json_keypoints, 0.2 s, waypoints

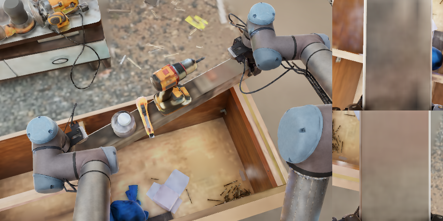R 687 -391 477, 1 -3 -100, 99 14 1, 78. L 580 309 457, 2 -4 -100, -99 -15 -1, 78. Camera 132 148 1641, 39 -16 -91, -37 -93 0
{"right": {"points": [685.5, -387.7, 597.3, 638.4, -398.3, 477.0, 735.4, -384.5, 477.7]}, "left": {"points": [578.3, 313.7, 576.6, 532.0, 301.9, 456.1, 628.6, 316.9, 457.2]}}

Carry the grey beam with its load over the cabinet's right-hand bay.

{"right": {"points": [670.7, -396.8, 597.7, 627.3, -404.2, 477.8, 715.0, -397.5, 477.9]}, "left": {"points": [610.3, 309.3, 573.2, 567.9, 299.7, 453.2, 654.8, 310.1, 453.5]}}
